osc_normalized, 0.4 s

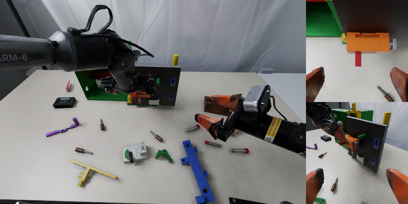R 255 -173 194, 67 70 -23, 72 -70 -2, 99. L 360 60 168, 50 -1 -87, -5 -100 -1, 99. Camera -14 -12 481, 72 0 -70, 0 -100 0

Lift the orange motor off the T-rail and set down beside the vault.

[0.000, 0.000, -0.002, 0.000, 0.000, 0.000, -1.00, 0.052, -0.008, -0.085, -0.001, -0.015, 0.004, -0.15]
